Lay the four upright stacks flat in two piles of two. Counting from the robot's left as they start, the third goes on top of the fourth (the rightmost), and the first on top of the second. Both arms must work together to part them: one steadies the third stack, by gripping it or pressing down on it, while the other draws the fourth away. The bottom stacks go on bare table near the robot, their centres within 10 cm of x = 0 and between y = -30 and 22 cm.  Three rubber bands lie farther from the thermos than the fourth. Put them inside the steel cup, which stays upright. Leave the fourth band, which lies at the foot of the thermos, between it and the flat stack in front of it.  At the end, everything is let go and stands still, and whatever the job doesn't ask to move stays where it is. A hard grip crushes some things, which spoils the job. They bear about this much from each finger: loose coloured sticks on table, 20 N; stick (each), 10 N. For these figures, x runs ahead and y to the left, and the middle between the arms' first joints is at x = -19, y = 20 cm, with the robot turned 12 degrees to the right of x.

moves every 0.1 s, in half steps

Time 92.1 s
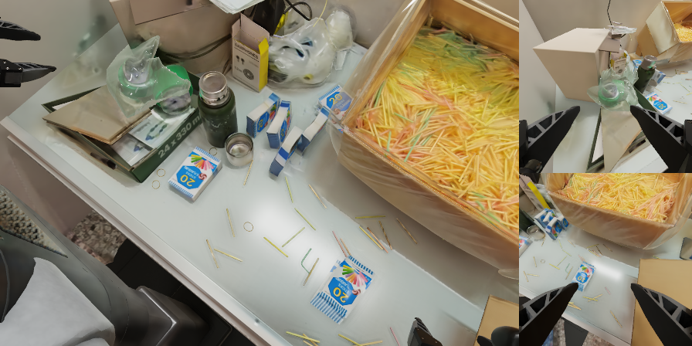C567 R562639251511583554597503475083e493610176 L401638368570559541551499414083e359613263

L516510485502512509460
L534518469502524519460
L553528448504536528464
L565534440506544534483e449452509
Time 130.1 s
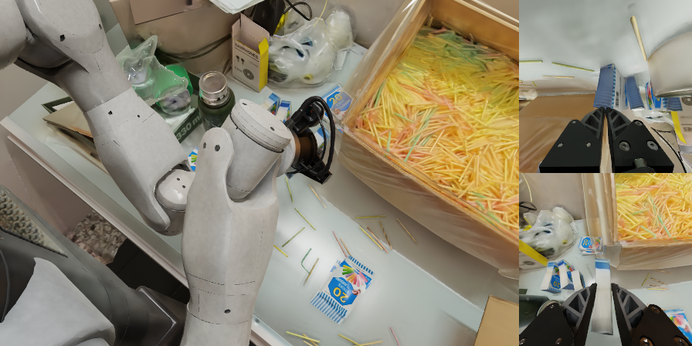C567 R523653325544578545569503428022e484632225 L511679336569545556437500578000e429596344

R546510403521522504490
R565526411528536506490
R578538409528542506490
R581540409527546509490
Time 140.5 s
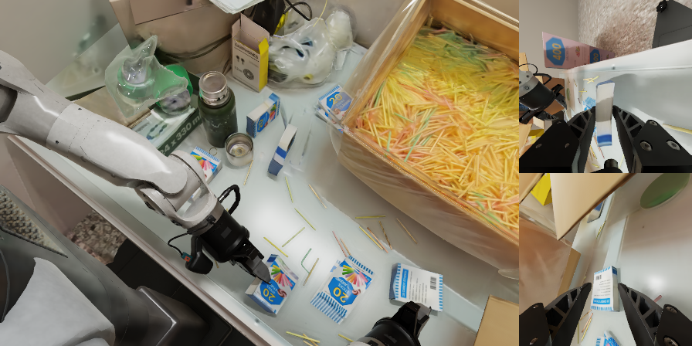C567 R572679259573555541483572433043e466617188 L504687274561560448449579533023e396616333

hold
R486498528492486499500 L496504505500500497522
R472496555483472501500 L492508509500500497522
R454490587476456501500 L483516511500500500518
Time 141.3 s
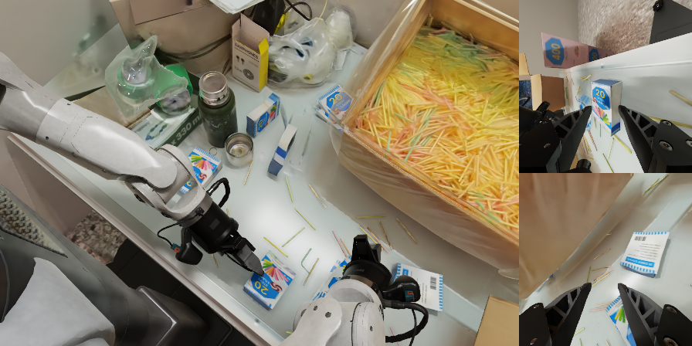C567 R552677286545573551524545414043e482620188 L498689279562560449450580533044e391613334

R421466597470444498500 L469478516
R417466595470444501500 L475450517
R417466595470446501500 L479430519
R423466600472446499500 L492452509
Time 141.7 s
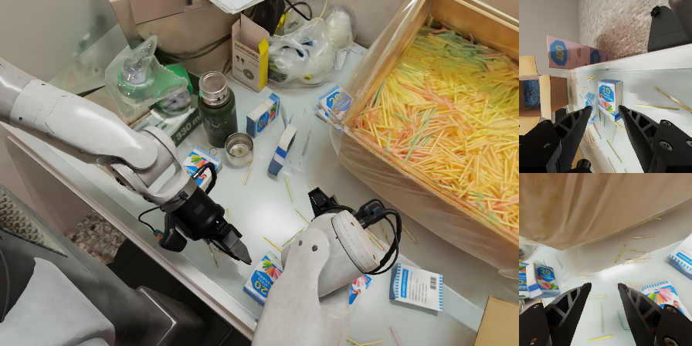C567 R535672303524586545557525422043e495626202 L493680283562560449450580533044e384608337

R426472603473446501500e572528622 L498484501e490500497
R432478608473448501500e583512633 Le495506494
R439484608472448499500
R443490613473450498500
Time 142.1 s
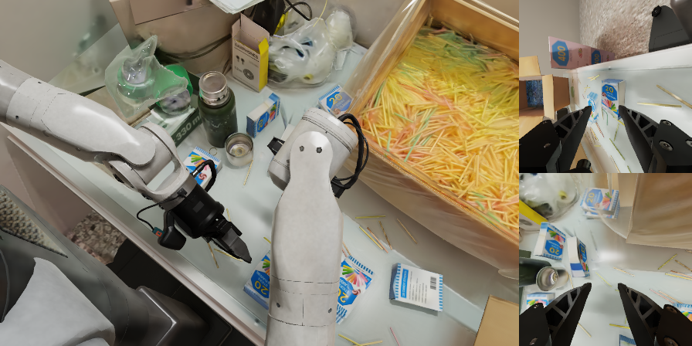C567 R518669324506595532583514445043e511627229 L493678283562559449450580533044e383608337

R456494610471452495500
R476512587478464494500e573424633
R490528566485476494500
R492526529490488497500
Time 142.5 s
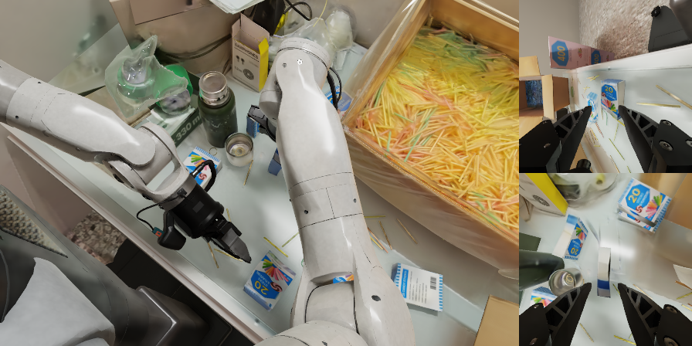C567 R511672340501598519594506465043e526616252 L493678283562560449450580533044e383608337

R500508510e504490515
R507502499e510492503
R507502499
hold
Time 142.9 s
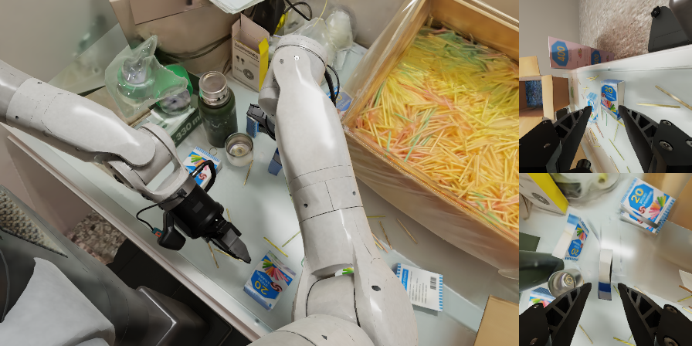C567 R511673340501598518594505466043e526615253 L493679283562560449450580533044e383608337

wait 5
R500510500
R500522503500504500500
R495536504
R496542505e513486510
